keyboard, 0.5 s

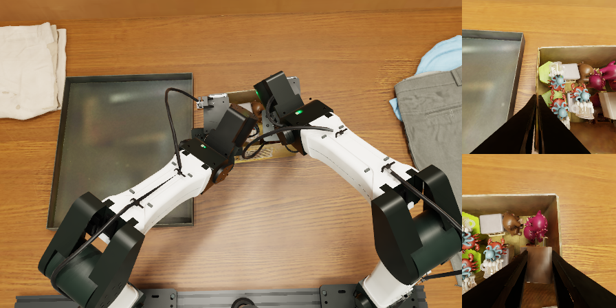R 114 809 372, 5 88 47, 100 -8 4, 34. L -39 808 351, -6 76 65, 100 1 8, 5. Camera 898, -1 94 34, 100 1 0

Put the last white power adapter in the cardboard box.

R> d1 f16 s2 x34 L> x5
